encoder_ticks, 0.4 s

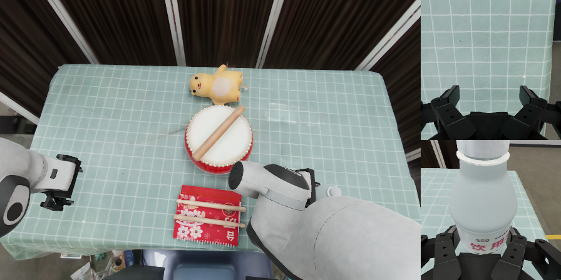R joints 34 9 -18 -150 -60 118 111, 369 -324 114, -1 -83 -56, -100 1 0, 57. L joints -21 -24 51 -160 30 141 49, 330 402 153, 0 0 -100, -100 0 0, 84. Camera 248 -5 844, 35 3 -93, 9 -100 0
2432,2146,1838,342,1361,3393,3307,57,1814,1773,2624,223,2385,3648,2601,84

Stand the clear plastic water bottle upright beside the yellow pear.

2483,2045,1885,364,1455,3267,3242,85,1814,1773,2624,223,2385,3648,2601,85
